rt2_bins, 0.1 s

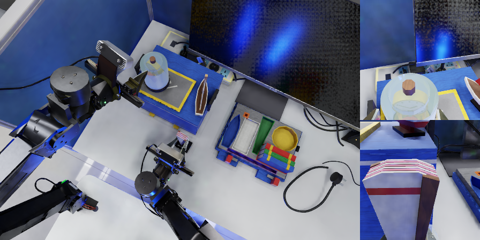R 309 70 79, 99 -10 -9, -10 -100 0, 21. L 384 226 310, 90 -22 -37, -24 -97 0, 42. Camera 176 10 828, 25 12 -96, 42 -91 0

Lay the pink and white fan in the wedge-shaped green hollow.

0 128 127 138 128 128 128 225 128 128 128 128 128 128 133
